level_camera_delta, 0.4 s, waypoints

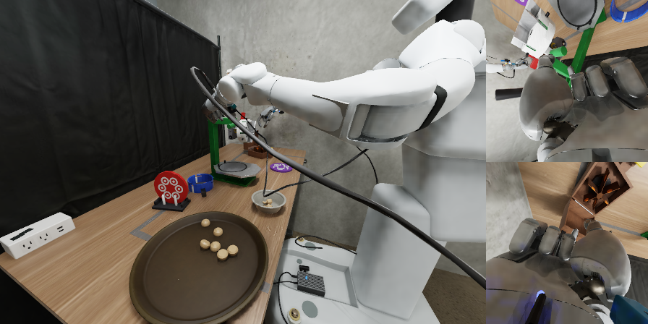R 150 188 1333, -27 95 -16, 68 7 -73, 23, tips -19 -140 243, -16 -170 242, -3 -140 142, 17 -141 135, 35 -148 125. L -70 77 762, 28 77 57, -92 5 38, 39, tips -62 141 224, -61 190 226, -30 149 127, -9 151 124, 10 157 116. Camera 407, 0 34 94, 100 1 0

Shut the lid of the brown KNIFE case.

R464476540502500499507t499503501i499497501 L500500500500500500502t500500500i500499500
